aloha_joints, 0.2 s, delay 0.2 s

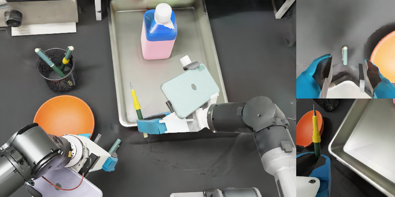R joints -3 59 -36 47 63 91, 214 -98 110, 32 58 -75, 42 -79 -44, 9. L joints -50 75 -60 3 68 -61, 168 4 82, 13 -18 -98, 68 73 -5, 32. Camera 4 3 866, 34 -15 -93, -18 -98 9
[-0.877, 1.307, -1.042, 0.045, 1.180, -1.068, 0.28, -0.055, 1.034, -0.623, 0.826, 1.094, 1.583, 0.08]

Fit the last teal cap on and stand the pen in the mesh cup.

[-0.884, 1.311, -1.041, 0.035, 1.188, -1.068, 0.29, -0.055, 1.034, -0.623, 0.826, 1.094, 1.583, 0.00]
